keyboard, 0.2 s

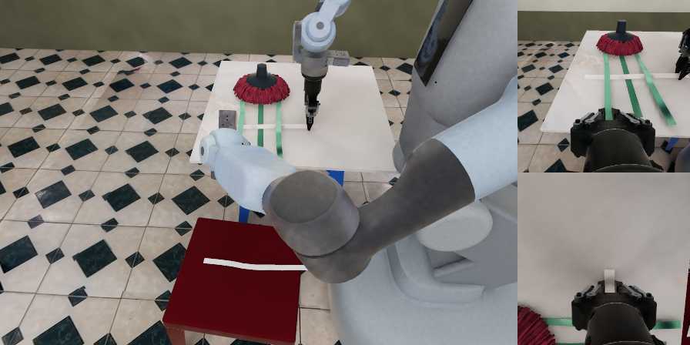R 156 678 903, 2 100 0, -3 0 -100, 20. L -63 675 787, 3 64 76, 100 0 -4, 15. Camera 692, 0 70 72, 100 0 0

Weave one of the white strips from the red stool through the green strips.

R> x11 L> x7
